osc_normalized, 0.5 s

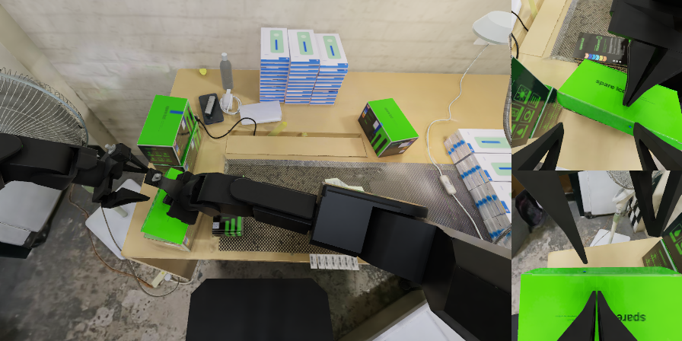R 423 229 137, 15 77 -62, 98 -20 -1, 2. L 455 280 167, 12 -66 -75, -98 -18 0, 70. Base. Camera 217 23 647, 50 -1 -87, 0 -100 1

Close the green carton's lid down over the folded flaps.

[0.032, 0.007, -0.184, -0.037, -0.008, -0.007, 0.67, 0.000, 0.000, 0.000, 0.000, 0.000, 0.000, -0.40, 0.000, 0.000, 0.000]
